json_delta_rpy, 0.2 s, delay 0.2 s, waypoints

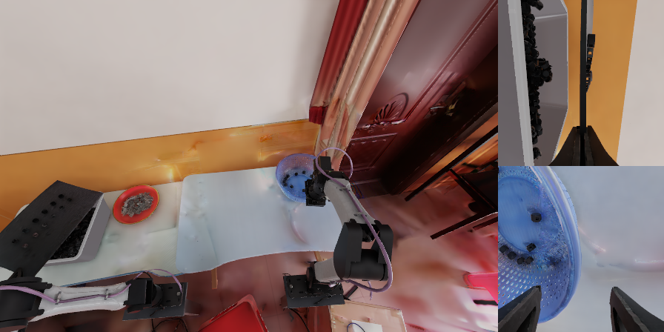R 311 -327 202, 28 -3 -96, -95 11 -28, 50. L 85 728 191, 96 26 -3, 3 3 100, 2. Camera -91 -40 944, 62 -4 -79, -6 -100 0

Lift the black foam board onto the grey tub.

{"right": {"position": {"x": -0.7, "y": 0.2, "z": 0.8}, "rotation": {"roll": 0.1, "pitch": -0.3, "yaw": 0.1}, "grip": 0.56}, "left": {"position": {"x": 4.8, "y": 7.3, "z": -6.0}, "rotation": {"roll": 0.5, "pitch": 0.8, "yaw": 1.1}, "grip": 0.00}}
